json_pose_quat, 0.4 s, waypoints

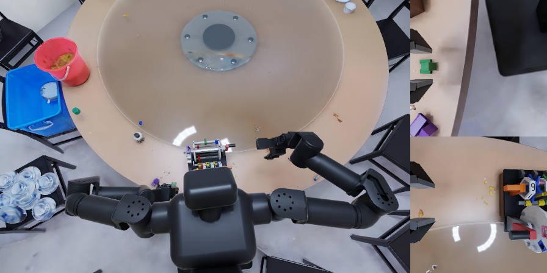R 258 -312 221, 1 26 -97, 100 0 1, 43. L 139 201 44, 25 -4 -97, 18 98 0, 38. Camera 10 4 1258, 33 -1 -94, -9 -100 -2
{"right": {"position": [0.258, -0.312, 0.221], "rotation": [0.089, -0.702, -0.700, -0.094], "gripper": 0.043}, "left": {"position": [0.139, 0.201, 0.044], "rotation": [0.126, 0.088, 0.988, -0.011], "gripper": 0.038}}

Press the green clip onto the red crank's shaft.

{"right": {"gripper": 0.044}, "left": {"position": [0.146, 0.199, 0.020], "rotation": [0.128, 0.084, 0.988, -0.011], "gripper": 0.040}}
